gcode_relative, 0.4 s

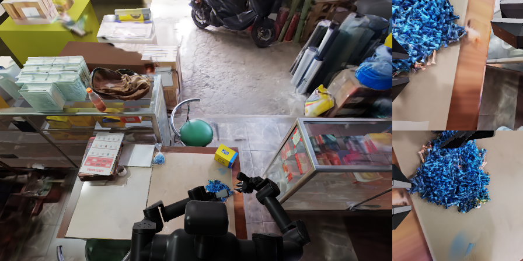R 437 -232 83, 15 51 -85, 96 -28 0, 23. L 345 -116 24, 12 -52 -85, -97 -23 0, 24. Camera -82 26 1476, 57 3 -82, 7 -100 1

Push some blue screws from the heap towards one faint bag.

T1 G91 G1 X0.0 Y0.0 Z0.0 A0.0 B0.0 C0.0 S23.2
T2 G91 G1 X13.3 Y48.5 Z0.6 A0.1 B-0.1 C0.1 S23.3
